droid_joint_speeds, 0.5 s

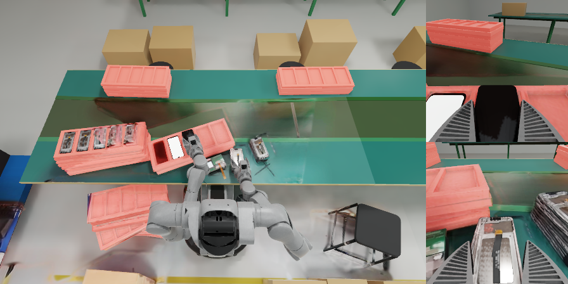R joints -112 -35 -22 -134 37 -31 -39, 459 -142 50, 83 7 -55, 9 -100 1, 85. L joints 95 -7 18 -120 -12 44 45, 590 183 118, 82 30 -48, 35 -94 0, 73. Camera -193 6 1461, 49 1 -87, 1 -100 -1

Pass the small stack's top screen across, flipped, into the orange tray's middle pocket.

[0.00, 0.00, -0.01, 0.01, 0.00, 0.01, 0.00, 0.28, 0.03, 0.01, 0.01, 0.01, 0.01, -0.03, 0.00, 0.44]
